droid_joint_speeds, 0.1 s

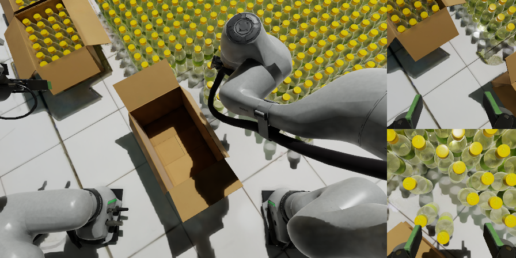R joints 32 -9 -2 -138 -20 139 61, 472 -157 261, 29 -8 -95, -27 -96 0, 90. L joints 5 -63 7 -161 2 127 10, 349 446 403, 48 1 -88, 1 -100 0, 91. Camera 59 -45 929, 28 4 -96, 1 -100 -4

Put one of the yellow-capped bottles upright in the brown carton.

[0.11, 0.33, 0.14, 0.15, -0.16, 0.07, 0.46, 0.00, 0.00, 0.00, 0.00, 0.00, 0.00, 0.00, 0.00, 0.00]
